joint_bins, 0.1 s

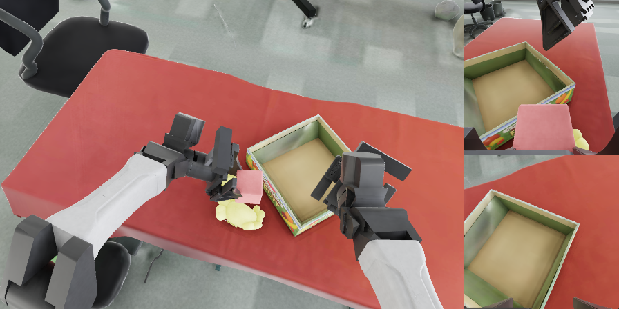R joints 15 104 88 -34 18 28, 455 -158 150, 67 -13 -73, -29 -95 -10, 74. L joints -8 114 87 -27 57 50, 441 62 123, 20 -88 -44, -98 -21 -1, 49. Camera 151 2 770, 49 14 -86, 28 -96 0

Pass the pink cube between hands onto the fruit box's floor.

128 124 123 133 119 116 255 124 130 132 118 131 135 25
